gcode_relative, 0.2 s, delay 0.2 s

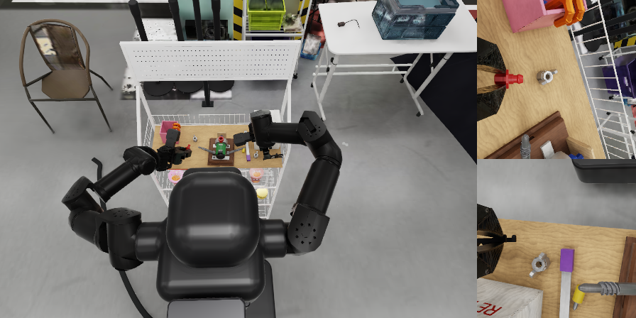R 504 -221 78, 2 -17 -98, 99 12 0, 5. L 553 165 57, 64 -28 -72, -40 -92 0, 11. Camera -196 -49 1268, 50 -3 -87, -3 -100 2

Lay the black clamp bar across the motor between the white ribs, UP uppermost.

T1 G91 G1 X-0.8 Y6.2 Z4.4 A2.6 B-0.1 C-2.7 S0.0
T2 G91 G1 X-0.3 Y-2.4 Z4.7 A-2.3 B2.7 C2.3 S0.0
